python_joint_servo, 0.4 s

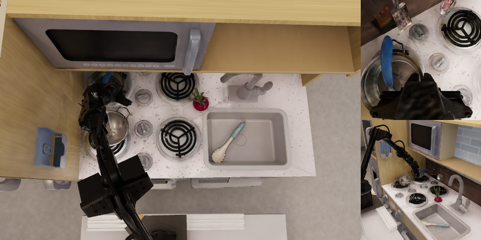R joints 25 32 7 -39 40 84, 400 108 138, 40 -28 -87, -53 -85 2, 10. Camera 149 2 917, 22 -7 -97, -1 -100 7
arm.servo_j([0.433, 0.566, 0.114, -0.687, 0.691, 1.465])
arm.gripper.move(0.010)

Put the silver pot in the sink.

arm.servo_j([0.443, 0.367, 0.285, -0.686, 0.843, 1.717])
arm.gripper.move(0.000)
